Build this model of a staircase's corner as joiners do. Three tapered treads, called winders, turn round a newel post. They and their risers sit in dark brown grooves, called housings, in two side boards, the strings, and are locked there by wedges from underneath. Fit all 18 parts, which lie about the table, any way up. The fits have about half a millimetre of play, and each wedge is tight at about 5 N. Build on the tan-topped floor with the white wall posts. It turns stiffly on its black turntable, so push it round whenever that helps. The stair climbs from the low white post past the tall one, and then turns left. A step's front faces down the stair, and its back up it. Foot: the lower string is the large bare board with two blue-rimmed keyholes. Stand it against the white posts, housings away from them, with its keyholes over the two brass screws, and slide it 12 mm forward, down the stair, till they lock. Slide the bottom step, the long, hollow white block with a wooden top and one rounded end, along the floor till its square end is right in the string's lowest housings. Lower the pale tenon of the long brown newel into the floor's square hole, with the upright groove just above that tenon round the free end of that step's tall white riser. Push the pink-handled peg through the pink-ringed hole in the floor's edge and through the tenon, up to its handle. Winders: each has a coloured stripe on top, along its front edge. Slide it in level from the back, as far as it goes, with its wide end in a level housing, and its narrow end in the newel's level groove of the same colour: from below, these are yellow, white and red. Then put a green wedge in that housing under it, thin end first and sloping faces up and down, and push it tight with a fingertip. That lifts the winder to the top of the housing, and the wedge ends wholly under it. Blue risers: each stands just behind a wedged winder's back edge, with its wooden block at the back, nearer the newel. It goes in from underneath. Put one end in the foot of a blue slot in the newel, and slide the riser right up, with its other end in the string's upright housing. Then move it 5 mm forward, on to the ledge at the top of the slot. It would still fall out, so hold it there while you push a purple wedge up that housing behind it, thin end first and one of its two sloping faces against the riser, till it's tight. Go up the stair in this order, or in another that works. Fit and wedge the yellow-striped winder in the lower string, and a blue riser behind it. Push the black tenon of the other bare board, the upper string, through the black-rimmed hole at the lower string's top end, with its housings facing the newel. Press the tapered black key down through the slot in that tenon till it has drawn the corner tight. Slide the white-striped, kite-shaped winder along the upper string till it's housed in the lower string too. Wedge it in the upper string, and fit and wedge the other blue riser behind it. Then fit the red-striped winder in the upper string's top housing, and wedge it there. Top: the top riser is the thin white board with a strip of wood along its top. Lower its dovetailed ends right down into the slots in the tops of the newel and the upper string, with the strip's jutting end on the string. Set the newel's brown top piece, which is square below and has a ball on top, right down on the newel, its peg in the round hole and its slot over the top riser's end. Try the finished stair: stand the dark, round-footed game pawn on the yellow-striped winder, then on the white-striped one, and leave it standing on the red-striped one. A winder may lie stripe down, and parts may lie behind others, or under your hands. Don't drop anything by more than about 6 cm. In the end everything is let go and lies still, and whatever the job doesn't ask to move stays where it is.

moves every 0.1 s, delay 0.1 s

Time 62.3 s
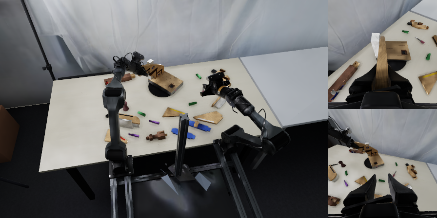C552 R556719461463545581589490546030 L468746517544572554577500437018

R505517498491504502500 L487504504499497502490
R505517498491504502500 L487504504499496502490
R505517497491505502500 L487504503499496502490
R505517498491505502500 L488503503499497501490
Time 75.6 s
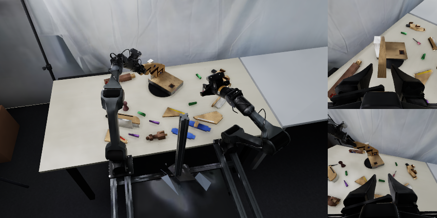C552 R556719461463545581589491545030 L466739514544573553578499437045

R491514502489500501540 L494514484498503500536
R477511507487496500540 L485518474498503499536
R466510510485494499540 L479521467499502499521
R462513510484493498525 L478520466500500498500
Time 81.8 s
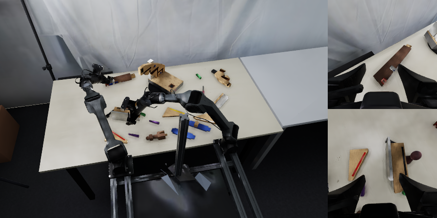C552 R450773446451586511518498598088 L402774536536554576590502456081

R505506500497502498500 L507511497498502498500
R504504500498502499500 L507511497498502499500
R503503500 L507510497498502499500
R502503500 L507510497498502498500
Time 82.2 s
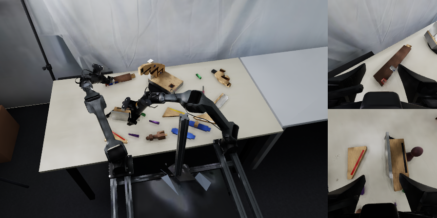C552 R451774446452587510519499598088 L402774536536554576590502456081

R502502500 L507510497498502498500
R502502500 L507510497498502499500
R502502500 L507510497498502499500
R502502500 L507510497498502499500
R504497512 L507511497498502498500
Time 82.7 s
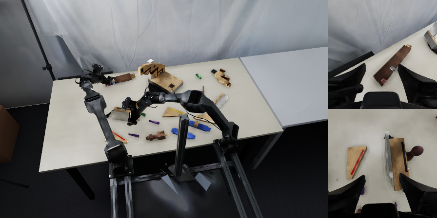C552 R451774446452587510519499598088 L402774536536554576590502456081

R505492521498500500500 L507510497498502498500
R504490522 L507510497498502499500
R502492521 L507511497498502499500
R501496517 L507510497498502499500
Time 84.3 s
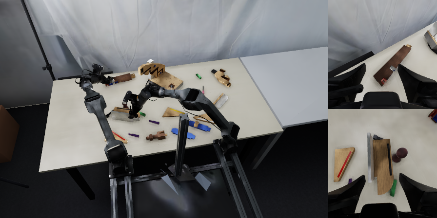C552 R451775458453588509520500598088 L402774536536554576590502456081

R498498499 L507510497498502499500
R498498499 L507510497498502499500
R499498499 L507510497498502499500
R499498499 L507510497498502498500
R499498499 L507511497498502498500
R499499499 L507510497498502499500
R499499499 L506510497498502499500
R499499499 L506510497498502498500
R499498500 L507510497498502498500
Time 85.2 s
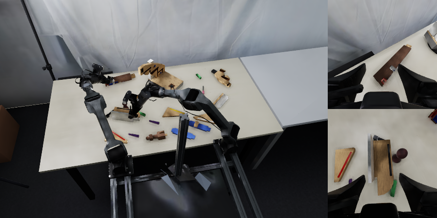C552 R451775458453588509519500598088 L403774536536554576590502456081

L507510497498502498500
L507510497
L507510497
L506509497
L506508497
L505506498
L504504499
L503503499
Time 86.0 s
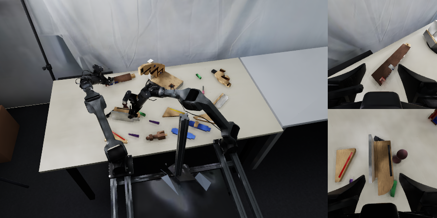C552 R451774458453588509519501598088 L403776535537555575589501455081

L503503499
L503503499
L503503499
L503503499
R497506500 L503503499
R493512500 L502502500
R491515501 L502502500
R491514500 L502501500
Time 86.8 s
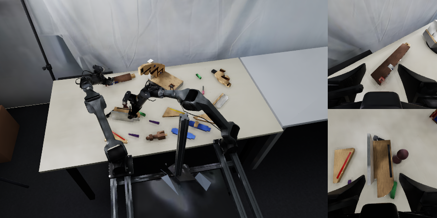C552 R450777459453588508519501598088 L404776535538555575589500455081

R491510499
R492507499500499502500
R492505499
R492505499
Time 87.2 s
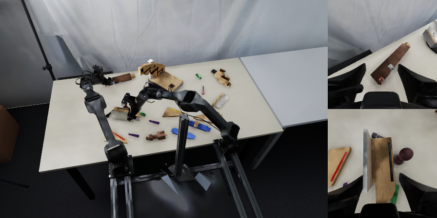C552 R448781459453588508519501598088 L404777535538555575589500455081

R492505500
R492505500
R493502499
R495500499
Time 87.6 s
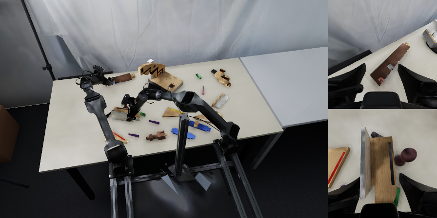C552 R447783460453588507519502598088 L404777535538555574589500455081

R496498498
R496498498
R496498498
R496498498
R496498498
R496498498
R496498498
R496498498
R496498498
R496498498
R497498498
R498499499
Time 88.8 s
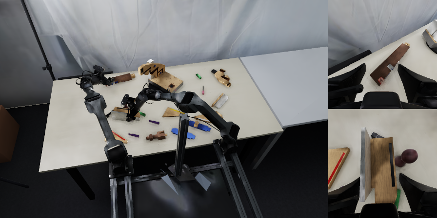C552 R446783459452588508518501598088 L404777535538555574589500455081

hold
hold
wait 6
R500500500500500500465
R500500500500500500465
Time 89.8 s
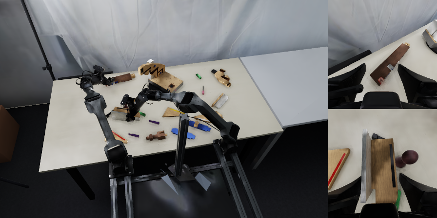C552 R446783459452587508518501598075 L404777535538555574589500455081

R500500500500500500480
R500500500500500500488
R500500499500500500488
R500500499500500500488
R497483500501500501490
R495465501501500503490
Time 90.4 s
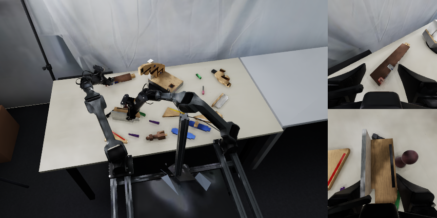C552 R446783459452587508518501598066 L404777535538555574589500455081

R495447501501500503490
R496433501501500503490
R505428506502501503490
R513430511502502502490
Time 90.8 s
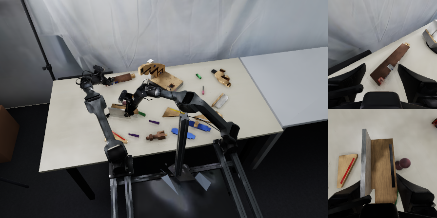C552 R444768458450587506517503598066 L404777535538555574589500455081

R524446520502504501490
R532461527502506500490
R534472528502506500490
R536479527502506500490
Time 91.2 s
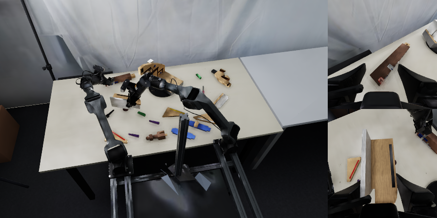C552 R452755464451587509523502597066 L404777535538555574589500455081

R537480526502505501490
R536479525503504502490
R537478523503505502490
R538479520503505503490
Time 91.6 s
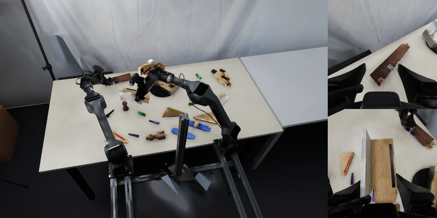C552 R465752472453588513528501596066 L404777535538555574589500455081

R538480518502505503490
R539482516502505503490
R540483514502506502490
R540485512502506502490
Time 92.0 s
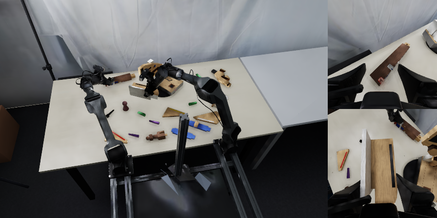C552 R479748476454588516534501594066 L404777535538555574589500455081

R541487511502506502490
R541488510502506502490
R539489510503506502490
R534491519503506502490
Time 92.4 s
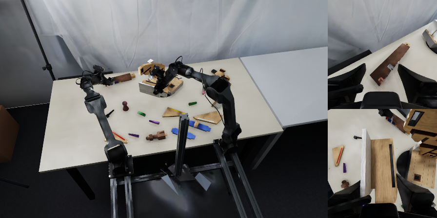C552 R491747479456588518539500592066 L404777535538555574589500455081

R529492529503507503490
R521493528502506503490
R516495533502506502490
R512497537502506502490
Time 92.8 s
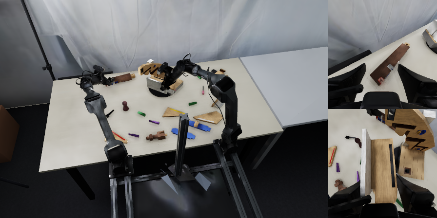C552 R501746487456587523546500589066 L404777535538555574589500455081

R512499542502507501490
R515500543501507501490
R517501542501507501490
R518501541501506501490
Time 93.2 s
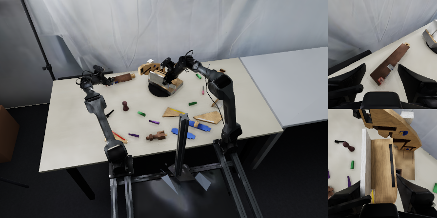C552 R505748501458586528553499585066 L404777535538555574589500455081

R520501540501506501490
R521502539501506501490
R522502538501506501490
R519507537501506500490
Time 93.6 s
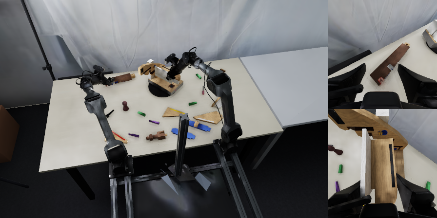C552 R511750513459586531559499581066 L404777535538555574589500455081

R516511536501506500490
R512510529501504501490
R505514521
R499515516
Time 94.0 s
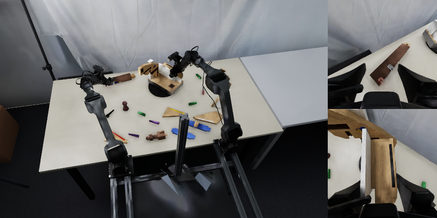C552 R516756523462586532563499577066 L404777535538555574589500455081

R494514513
R493510512
R493505510
R493502508
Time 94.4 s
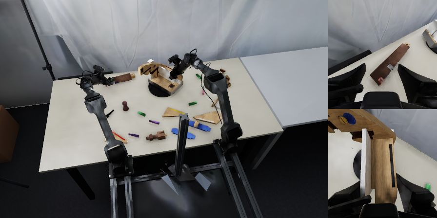C552 R516764526462587532564500577066 L404777535538555574589500455081

R494500506
R495500505
R496500505
R497502504
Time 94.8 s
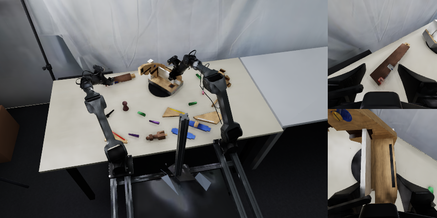C552 R515766527462586533564499577066 L404777535538555574589500455081

R497504503
R498502502
R498499502
R498497502
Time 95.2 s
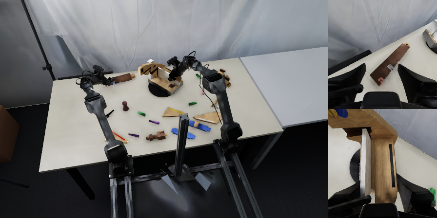C552 R514768527462586533564499577066 L404777535538555574589500455081

R498496502
R498495502
R498495502
R498495502
R498495502
R498495502
R498495501
R499495501
R499495501
R499495501
R499495501
R499495501
R499495501
R499495501
R499496501
R499496501
R499496501
R499497501
R500496501
R499496500
R499496500
R499496501
R500497501
R500497501
R500497501
R500496501
R500496501
R500497501
R500497501
R500497501
R500497501
R500496501
R500500500499501500490
R501503499497501499490
R500503499
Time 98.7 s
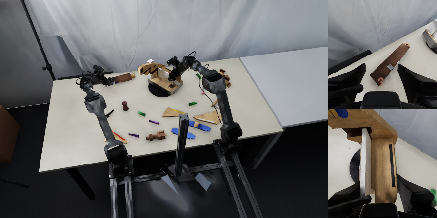C552 R514768528461586533564499577066 L404777535538555574589500454081

R501507499497500499490
R501511499496500499490
R501512499496500499490
R501511499496500499490
